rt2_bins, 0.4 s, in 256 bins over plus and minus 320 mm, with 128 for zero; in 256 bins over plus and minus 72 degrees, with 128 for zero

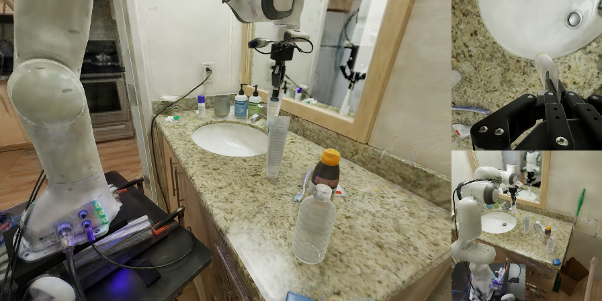R 632 -153 210, -1 4 -100, 94 34 0, 7. Camera -97 -567 382, 67 60 -45, 67 -74 1

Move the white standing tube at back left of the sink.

0 120 204 124 128 128 162 255
